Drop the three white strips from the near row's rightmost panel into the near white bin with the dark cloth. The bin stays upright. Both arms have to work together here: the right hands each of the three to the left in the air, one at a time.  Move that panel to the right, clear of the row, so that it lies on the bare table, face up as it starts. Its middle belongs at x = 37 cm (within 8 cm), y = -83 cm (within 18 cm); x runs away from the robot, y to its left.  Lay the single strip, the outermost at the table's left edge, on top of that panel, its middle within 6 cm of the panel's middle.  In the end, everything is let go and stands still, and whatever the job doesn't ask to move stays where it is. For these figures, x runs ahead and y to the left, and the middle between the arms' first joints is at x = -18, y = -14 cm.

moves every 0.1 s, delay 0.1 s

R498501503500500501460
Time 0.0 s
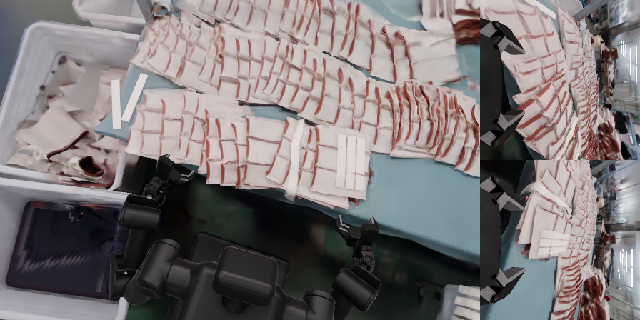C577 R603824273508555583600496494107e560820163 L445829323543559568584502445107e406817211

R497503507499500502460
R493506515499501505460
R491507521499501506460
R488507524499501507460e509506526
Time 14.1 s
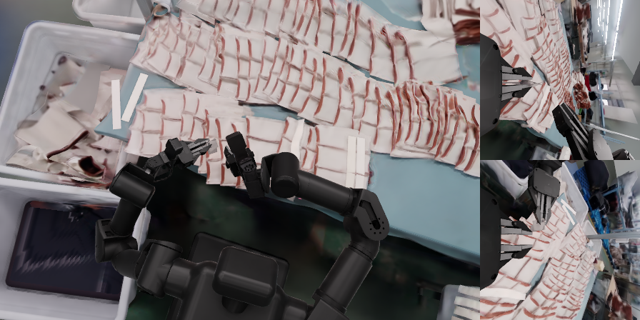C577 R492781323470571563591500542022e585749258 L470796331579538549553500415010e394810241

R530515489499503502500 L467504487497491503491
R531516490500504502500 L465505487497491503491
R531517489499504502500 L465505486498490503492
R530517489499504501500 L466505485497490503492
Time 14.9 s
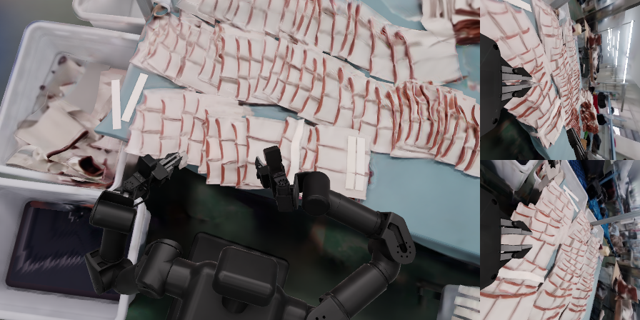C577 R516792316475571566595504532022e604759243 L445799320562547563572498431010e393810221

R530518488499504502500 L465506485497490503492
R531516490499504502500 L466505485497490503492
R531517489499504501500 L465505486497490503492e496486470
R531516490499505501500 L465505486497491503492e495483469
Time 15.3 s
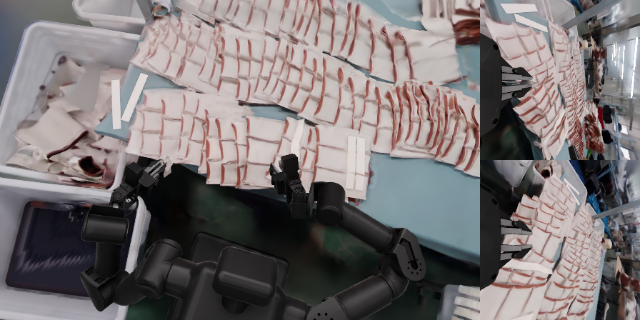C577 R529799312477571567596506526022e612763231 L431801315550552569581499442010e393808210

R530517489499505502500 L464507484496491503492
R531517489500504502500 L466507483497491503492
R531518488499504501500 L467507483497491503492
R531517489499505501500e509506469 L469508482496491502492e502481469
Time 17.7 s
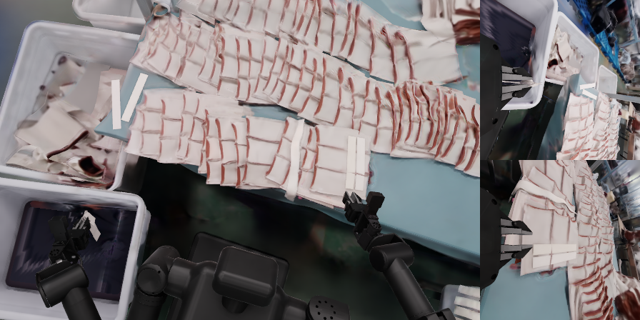C577 R603835291494570571598518491022e622755177 L357823265496577564600499507010e407779166

R504504497 L483507487497496500492
R501503498 L487505490498497500492
R500502499 L487505490498497500492
L487505490498497501492
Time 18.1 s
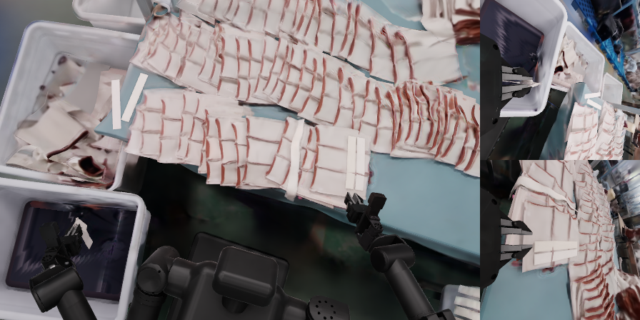C577 R605836290495570571598518489022e622755177 L349825259492579561599499514010e407778166

L492504494
L494503495499499500492
L494503495e497492498
L494503495499498500492e497491498
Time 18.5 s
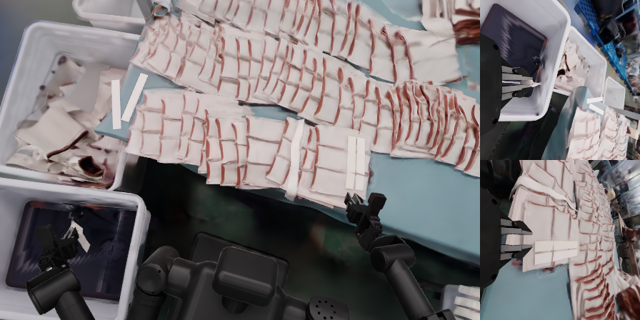C577 R605836290495570571598518489022e622755177 L346826257490580559599500517010e407778166

L495503496
L496503497
L498502498
L498502498499499500492
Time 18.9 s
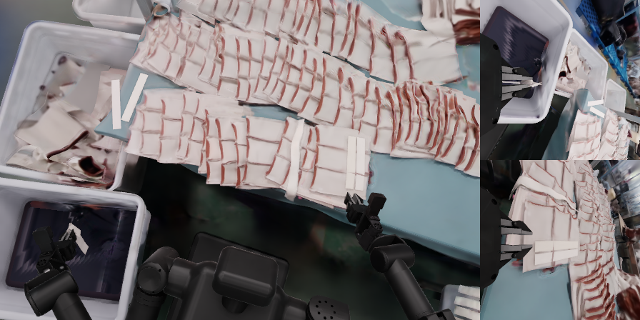C577 R604836290495571571598518489022e622755177 L344827255488580559598500519010e406775165

L497502497
L496501498
L497500499
hold
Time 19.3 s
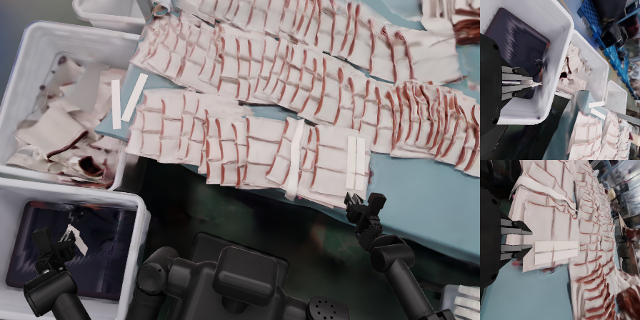C577 R604836290495571571598518489022e622755177 L342828254488581558598500520010e406775165

hold
hold
R501503505 L500500501499500500537
R502505511 L500501500499500500537
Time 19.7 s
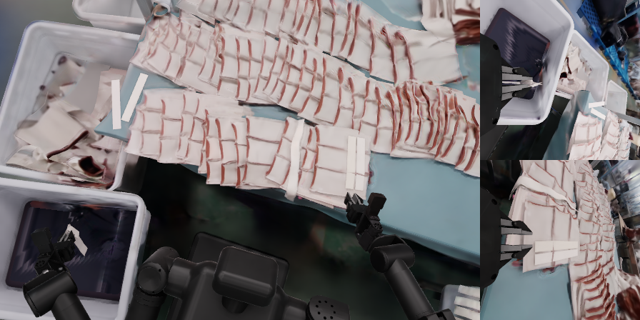C577 R605836290495571571598518489022e622756178 L342828254488581558598501520013e406775165

R502509520 L500500500500500500529
R504511527 L500500500500500500510
R502507519
R502505516
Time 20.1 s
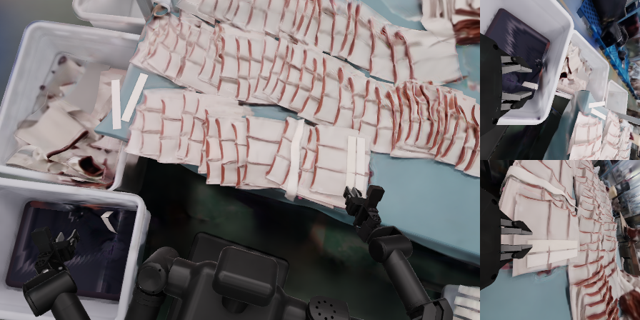C577 R605841297495571570598518489022e622761184 L342828254488581558598501520045e406775165

R503506517
R502506518
R502503512 Le499492498
R501503509 Le498491498
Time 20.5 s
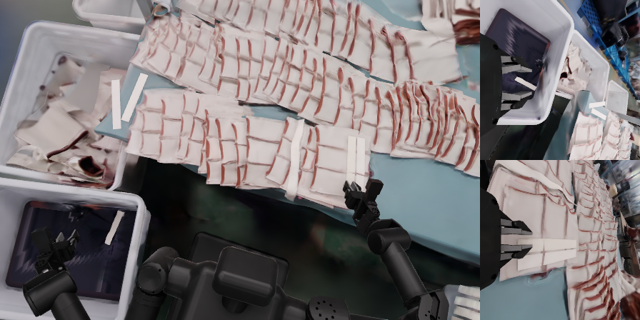C577 R606844303495571570598518489022e622765189 L342828254488581558598501520045e406775165

R501504508
R501504507501501500500
R501504506
R500503503
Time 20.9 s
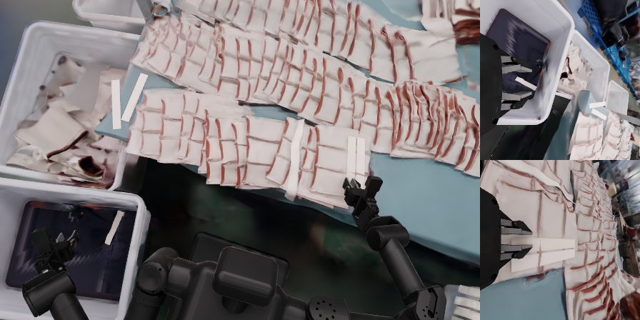C577 R607845306496570571598518488022e622767192 L342828254488581557598501520045e405773165

R500504502
R501505501
R500506501
R499504501 Le498492498
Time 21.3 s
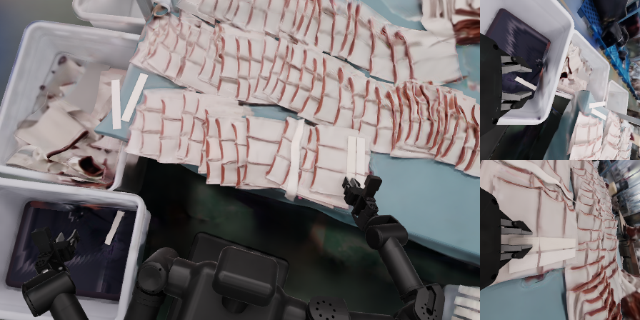C577 R607847307496570571598518488022e621768193 L342828254488581557598501520045e405772165

R499503500500499500478 Le498491498
R499503499499499500478
R499503498499500500488
R500503498499500500492
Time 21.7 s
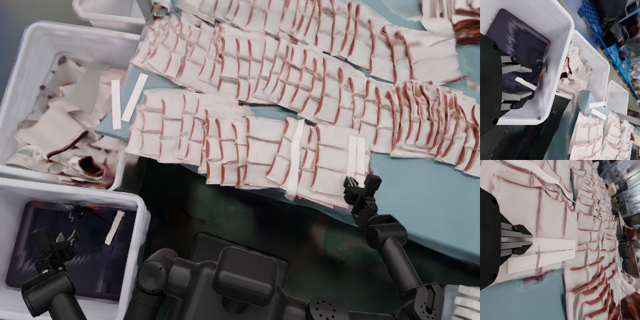C577 R607847308496570572598518489009e621768193 L342828254488581557598501520045e405771164

R500503498499500500492
R500502498499500500492
R500502498
R500502498
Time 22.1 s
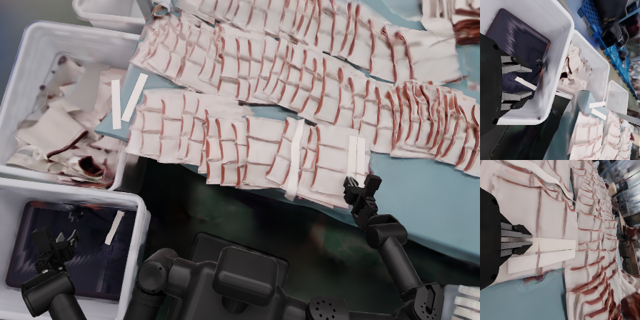C577 R607847308496570571598518488009e621768193 L342828254488581557598501520045e405771164

R500502499
R500502499
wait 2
R500496500
R499492501
R499481503
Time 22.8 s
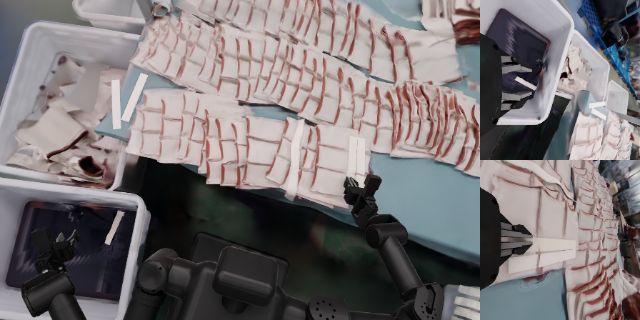C577 R607847307496571570598518488009e621768193 L342828254488581557598501520045e405770164

R499471507
R500459513503500500492
R500455514503500500492
R500462512504500499492 Le499492499
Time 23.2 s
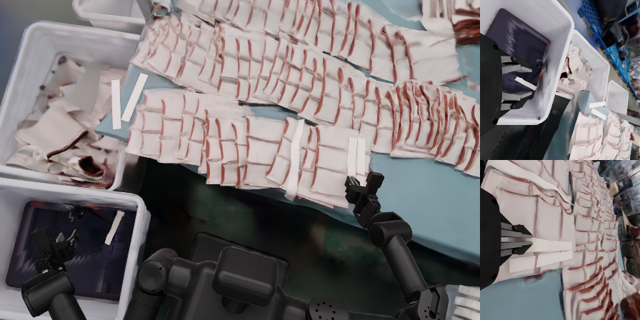C577 R606839308495573569598518488009e622765193 L342828254488581557598501520045e405770164

R499462512504500499492 L502499502e498491498
R497460511 L503499501
R498455513503499500492 L505499503501501500500
R495456513503499499492 L507498505501502500500
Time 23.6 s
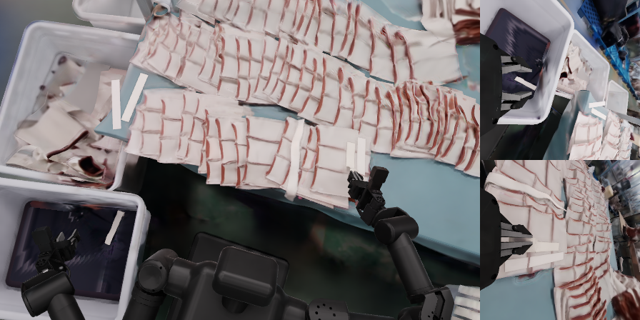C577 R605826310495572569598518488009e623762193 L343828255488581557598501520045e404768164

R493456512503499498492 L510497507502503499500
R492462511503498499492 L509497507502503499500
R489463511504497498492 L514495510502503500500e500492498
R485462511503497498492 L519494514502504500500e500491498
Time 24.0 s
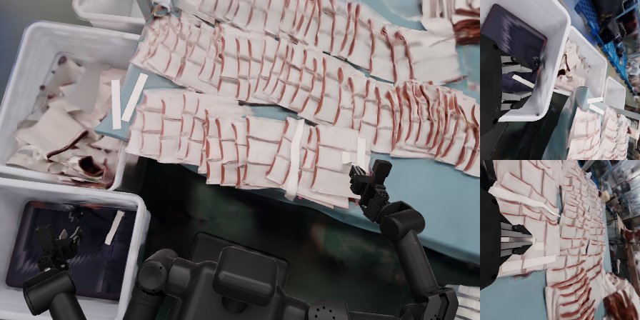C577 R602814312495572569598516490009e623759195 L346826258490580560599500516045e405768164

R487470509503497499492e499502507 L514496509501504500500
R485472509504496498492e499503508 L517495512502504499500
R479473507503495497492 L524492518504506499500
R472469508503494497492 L528490522504507500500
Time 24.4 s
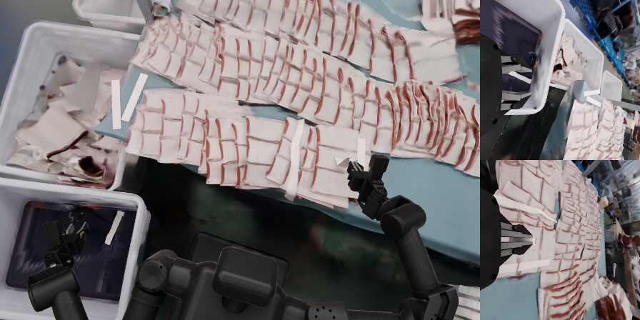C577 R596805314494572570599513495009e623759198 L353824263495578562600499510045e404766163

R472467509504494496492 L528489522504507500500e498495500
R471471508503495497492 L528489522504508499500e497494501
R470475507503495498492 L528490521504508499500
R468478507503495498492 L529491521504507499500
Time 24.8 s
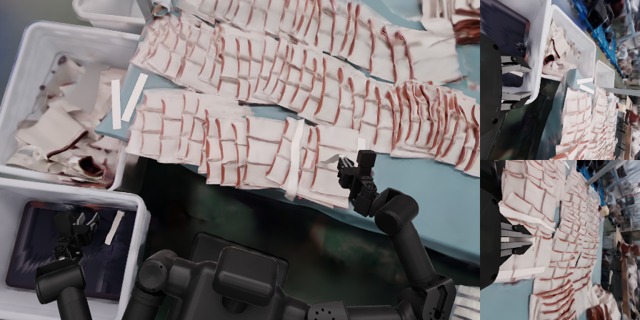C577 R585796316492571570600508503009e622759204 L365820271502575566600498499045e404766164

R467481507503495498492 L529490522504507500500
R465485506503495499492 L529489522504508500500
R464488505502495500492 L529489522505508499500
R463489505502496500492e492509523 L528489522505507499500
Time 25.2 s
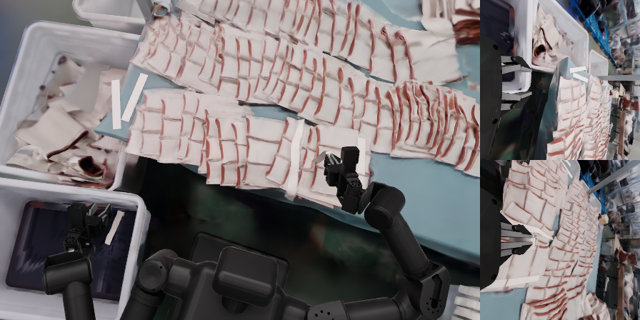C577 R572792318489571570599505510009e620760212 L376817280510571570599498488045e401767166

R463489506502496500492e491509524 L529489523504507499500e488497507
R462492504501495501492 L529490523504508500500e486495509
R463492504501496500492 L529491521504508500500
R463490505502496500492 L530491520504507499500
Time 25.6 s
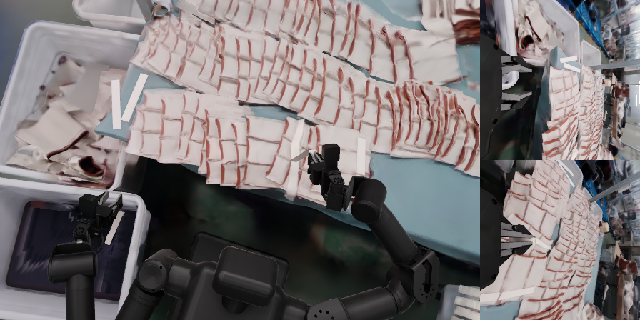C577 R560791319486571569599505515009e617762220 L386813288516567572598498479045e397767168

R462490505502496500492 L530490521504507499500
R463490505502496500492 L529490522504508499500
R463490505502496501492 L529490522504508499500
R464490505501496501492 L530490521504508499500
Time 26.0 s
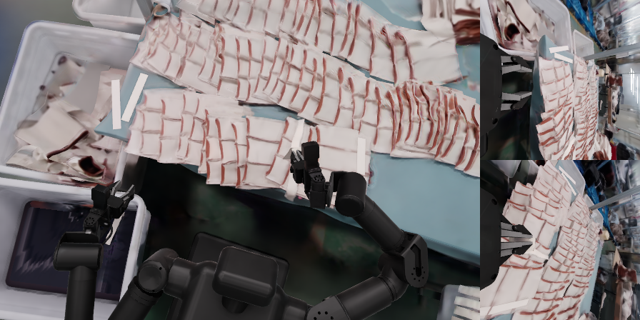C577 R543789320483571568598503522009e612763230 L399809298525563574595499468045e391770175

R464491505501497500492e482505525 L530490520504508499500
R464491505502497500492e480506525 L531491519504508498500
R462492504501496501492 L532491519504509498500
R464492504501496501492 L533491518504510497496e483502523
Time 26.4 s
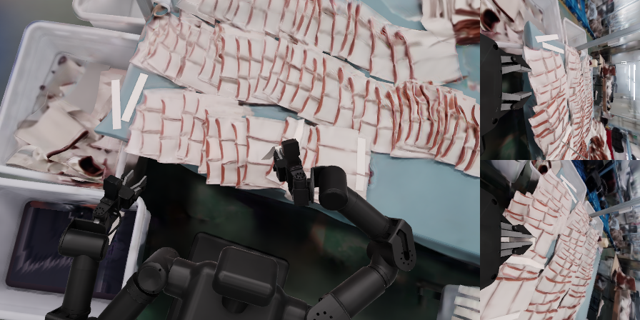C577 R530788321480571567596502526009e606765239 L409805305533559574591500459045e385773182

R464491505501496501492 L533491516504510497500
R465491505501497501492 L532493514503511497500
R464491504501497500492 L533492514504512496500
R464491504501497500492 L533492513504512496500
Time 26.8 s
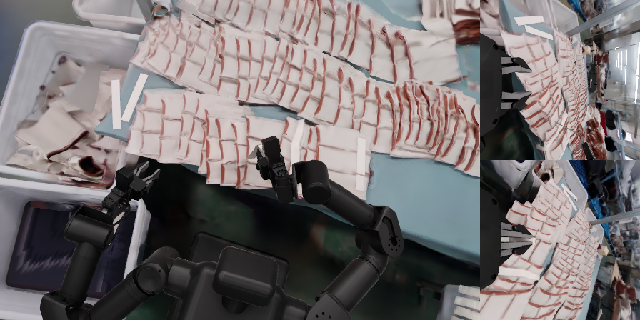C577 R514787322476572566595501533009e597765249 L424801312548553570583500444041e378774193

R464490505501497501492 L534493513503512496500
R464491505501497501492 L534493513503512496500
R464491504501496501492 L534493513504512496500
R464491504501496500492 L534493512504512496500
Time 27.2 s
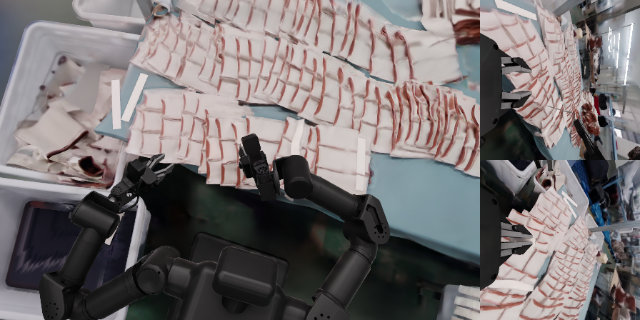C577 R502786323474572564593501537009e588763255 L436799317560548564573499432041e374775203

R465491505501497500492e477483514 L534493512503512495500
R467491504501497500492e480481512 L534493512503512496500
R471491504502497500492 L533494512503512496500
R476492504 L533495512503511496500
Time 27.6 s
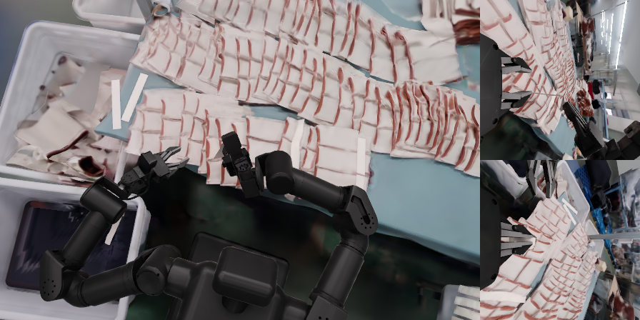C577 R486784324471572563590499543009e578758262 L452795322575540553558499419041e370775219

R480493503501499501492 L532496513502509497500
R486493503e493486503 L531498513502507498500
R490493502e497485502 L530498513502506498500e501494536
R496493503 L518500507500503498500e501498521
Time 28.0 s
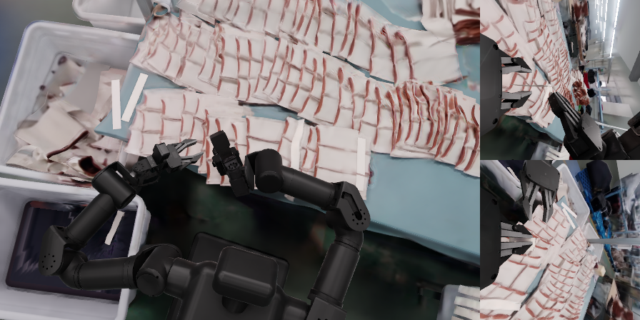C577 R479784324469572562589500545009e573755264 L463794327582536546549501413041e369772232

R497494502 L515500507
R498494502 L517501509500501499500
R498494501 L518501507
R498494501e503489499 L513502507
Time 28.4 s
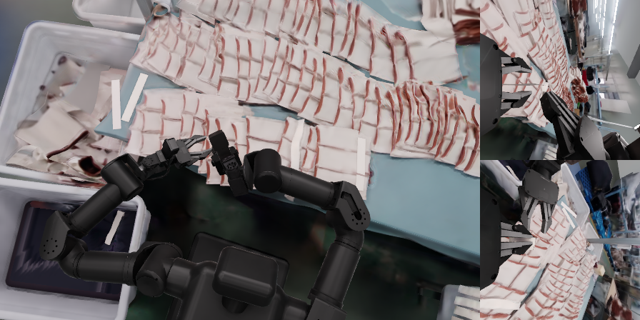C577 R479784325470572562590499544009e572753264 L471794330584534543545501411041e369770242

R498495501e503487499 L511502505
R501497501 L509501504
L507501504
L504501503
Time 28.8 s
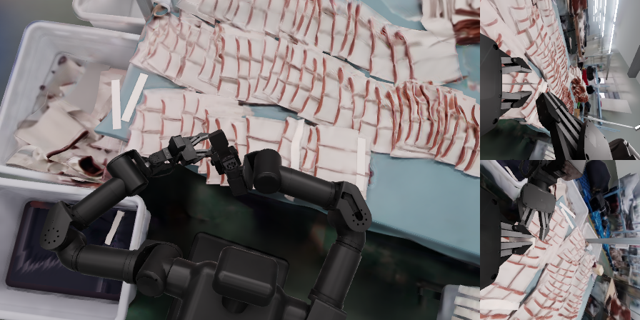C577 R478782325470571563590499544009e573750264 L476795333584534542545501411041e370766248

L504501502500500500460
Re503490499 L505500502500499499460
Re503489499 L505500503499499499472
L504501504499499500491
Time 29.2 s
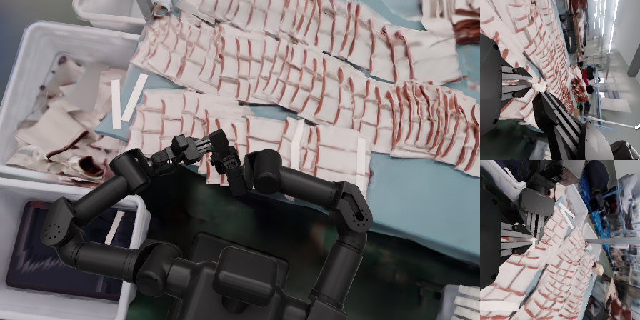C577 R478782325469571563590500544009e573749264 L478795333584534542545501410010e370764251

L503500504500499500491
R498500499 L501500503500499499491
R498500498 L500500502
R498500498 L499500502
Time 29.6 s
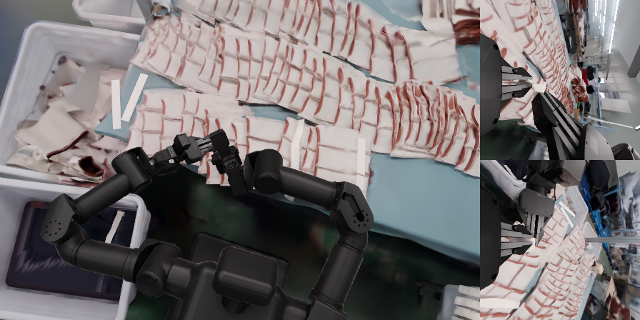C577 R479782326470571564590499543009e573748264 L479795334584534542545501410010e371763253

R498500498 L499500502
R498500498 L499500502
R498500498
R498500498
R498500498
R498500498
R498500498
R498500498
R498500498
R498500498
R498500498
R498500498499499501515
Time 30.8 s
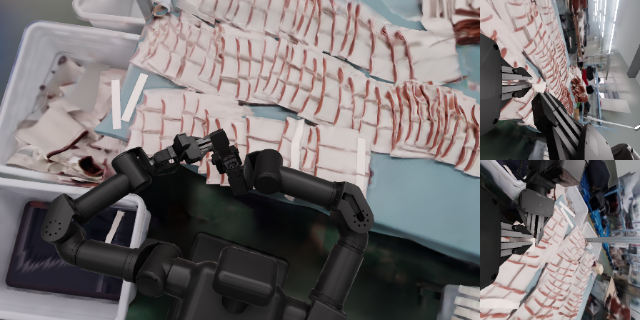C577 R479782326470571563590499543009e574748264 L479795334584534542545500411010e371763253

R498500498499499501515
R500500500500499500511
R504499504
R503499503
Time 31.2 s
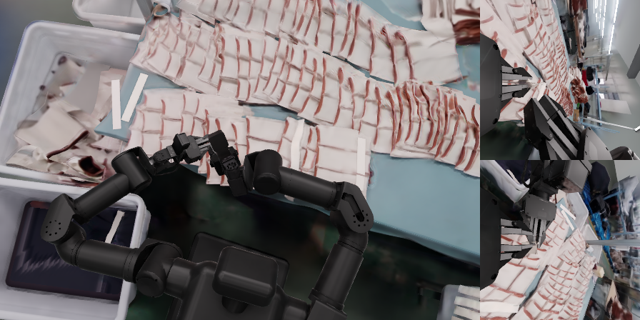C577 R478782324468572562589501546022e573748264 L479795335584534543545500411010e371763253

R503500503
R502500502
R502499501
R502499500
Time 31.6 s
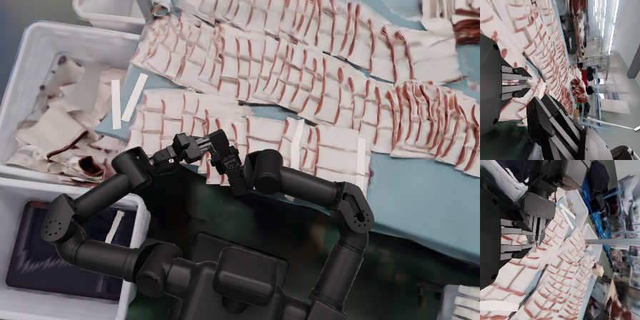C577 R478782325469572562589500545022e574747263 L479795334584534543545500411010e371763253

R506498499 L499500499
R509496498 L497500498500499501491
R514496497 L491501497499498501491
R517497497500501500500 L487500496500497501491
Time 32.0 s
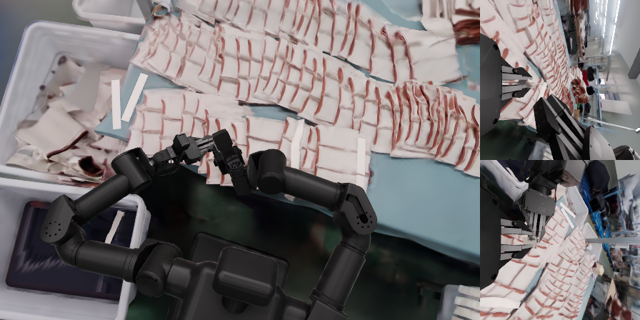C577 R482781325469572562589500545022e577747262 L478796334583535543546500411010e370764251

R523500495 L481501493499495501491
R526502493500502501500 L477501491498493502491
R530506492500503501500 L472501490498492502491
R530509492499503501500 L469501489499491502491
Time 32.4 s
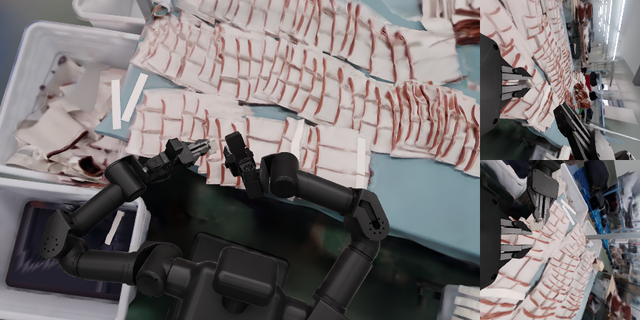C577 R491781323470571564591500542022e585748258 L470797330579538548553498415010e369770241

R530513492499503502500 L466502488499491503491
R530515491500503502500 L466502487498491503491
R530517489499504502500 L466502487498490503491
R530516489499504502500 L466502487498490502491
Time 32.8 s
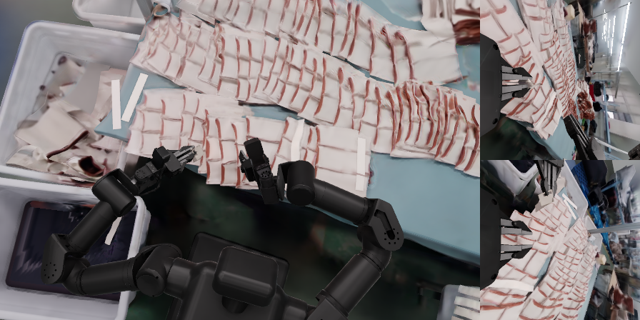C577 R503785320472571565592501539022e594752252 L458798326571542556562498422010e369776227

R530516490499504502500 L465502487498490502491
R530516490499504502500 L465503487497490503491
R530516490499504501500 L466504486497491503491
R530516490499504501500 L465503486498491503491e512504467
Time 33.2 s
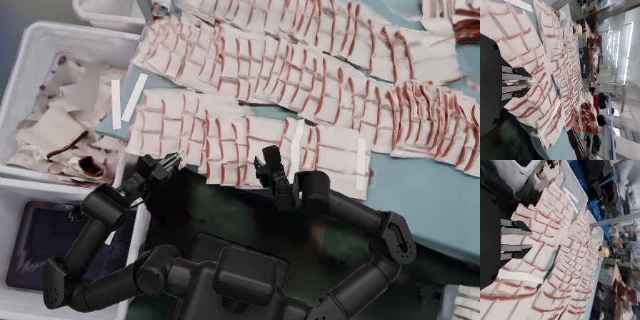C577 R517792316474571566595504532022e605757242 L443800320560547564574498432010e373778210

R530516491500504502500e518516472 L464504487498490503491e513503468
R530516490500504502500e517516471 L465503487498490503491
R530517489499503502500 L465504486497490504491
R530517490499503502500 L465504486497490504491
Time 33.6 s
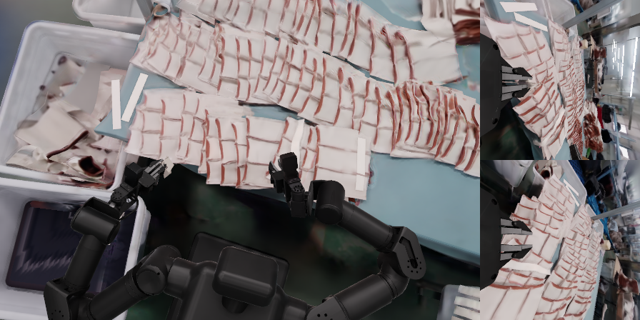C577 R530798313477570568596506527022e612762230 L429802314549552570582498443010e377778197

R531517490499504501500 L466504485497491503491
R530517489499505501500 L466505484497491502491
R530516490499504502500 L466506483497491502491
R530516490499504502500 L467507482497491502491
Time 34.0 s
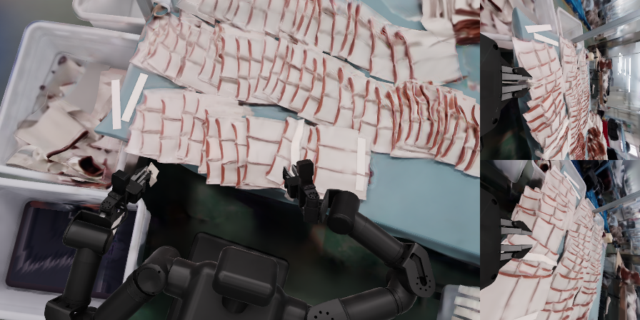C577 R542804309479570568597508522022e618763218 L416804308539557573589499454010e383776187

R532516490499505502500 L468508481496491502491
R530516489499504502500 L469509480496492501491
R531516490499504501500 L469509479496492501491
R530516490499504501500e504502472 L469509478496492501491
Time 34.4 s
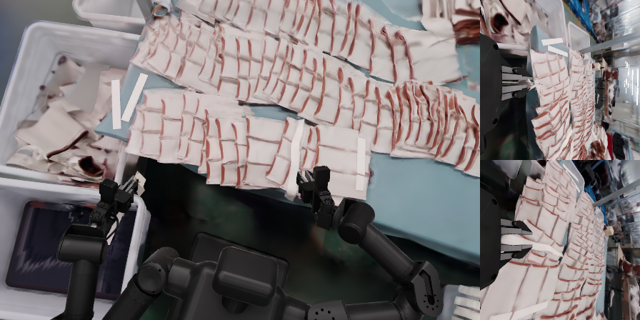C577 R555810306481570569598510516022e621763206 L404807300529561573593498464010e389773178

R530517490499504501500e503501472 L469509478496492501491
R530518489499504502500 L469509478497492501491
R531517490499505502500 L469509478497492501491
R532518489499505501500 L469510478496492501491
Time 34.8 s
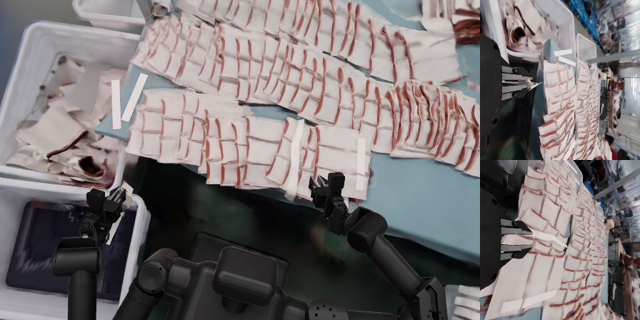C577 R566815303483569570599512512022e622762196 L393811293522565573596498473010e395771171

R531518489499504501500 L470510478496492501491e510486489
R532518489499504502500 L470509478496492501491e510486490
R532517490499505502500 L470511477495492501491
R532518490498505501500 L471510477496492500491
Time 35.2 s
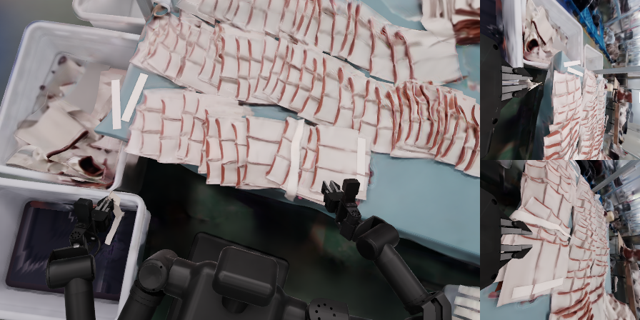C577 R580821299486569571599515505022e623759186 L380815283512569571599498485010e400766166

R531518490498504501500 L471510477496492500491
R532517490499504501500 L470511477496492501491
R532517489499505501500 L471511477496492501491
R532518489499505502500 L471510477496492500491e502487497
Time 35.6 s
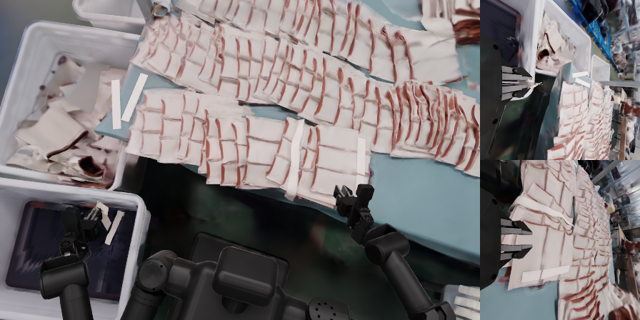C577 R593827295489570571599516499022e622756181 L368819274504573568600498496010e403764164

R531518489499504502500 L471510477496493500491e500486498
R532518489499504501500 L470511476495492500491
R529516490499504501500 L471510477496492500491
R524514492499504501500 L473509479496493501491
